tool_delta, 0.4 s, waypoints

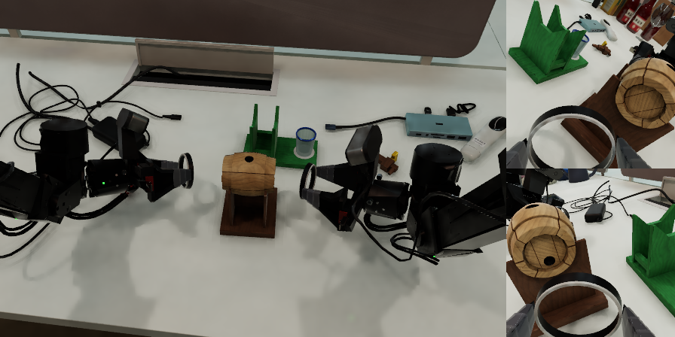R 95 532 469, -91 14 40, 42 18 89, 60. L -119 536 498, 90 25 35, 43 -51 -74, 60. Camera 611, 0 73 69, 100 0 0

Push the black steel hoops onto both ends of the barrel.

R517477520527512481488 L507524508476511531488
